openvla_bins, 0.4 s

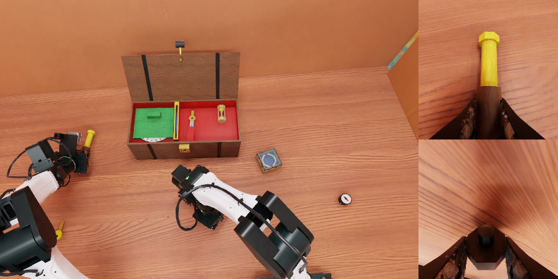R 26 241 859, 24 56 79, 59 -73 34, 35. L -437 49 969, 9 -30 95, 100 7 -7, 26. Camera 909, -1 -43 -90

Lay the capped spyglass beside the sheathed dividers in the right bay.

114 117 113 150 102 136 0 145 144 90 108 133 111 0
